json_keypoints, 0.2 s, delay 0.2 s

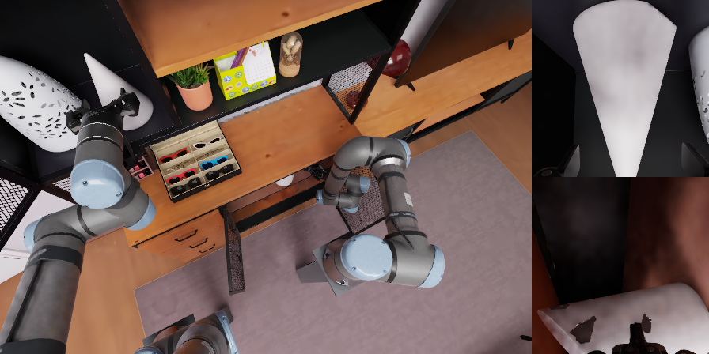R 474 -474 -610, 75 60 -28, -30 -6 -95, 0. L 602 136 145, 95 -7 -31, 8 100 0, 87. Camera 53 -28 644, 35 -17 -92, -44 -90 0
{"right": {"points": [384.6, -546.2, -576.4, 477.3, -473.0, -600.0, 471.1, -474.3, -619.3]}, "left": {"points": [488.2, 145.0, 181.6, 606.2, 189.5, 144.5, 597.9, 82.6, 145.0]}}

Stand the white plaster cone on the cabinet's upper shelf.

{"right": {"points": [384.5, -546.2, -576.3, 477.3, -473.0, -599.8, 471.1, -474.3, -619.3]}, "left": {"points": [519.6, 140.7, 171.3, 637.6, 185.4, 134.2, 629.3, 78.1, 134.7]}}
